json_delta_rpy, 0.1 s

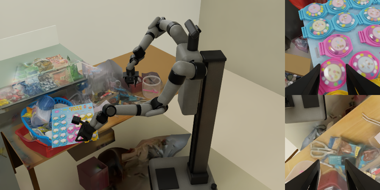R 316 -185 229, -6 5 -100, 99 -9 -6, 37. L 648 221 168, 71 -13 -69, -18 -98 0, 37. Camera 427 1519 1322, -9 -82 -56, -99 11 0

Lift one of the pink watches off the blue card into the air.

{"right": {"position": {"x": 7.1, "y": 0.6, "z": 1.7}, "rotation": {"roll": 1.6, "pitch": 1.8, "yaw": -2.1}, "grip": 0.42}, "left": {"position": {"x": 1.1, "y": -1.4, "z": 8.8}, "rotation": {"roll": -0.1, "pitch": 0.2, "yaw": 0.1}, "grip": 0.30}}
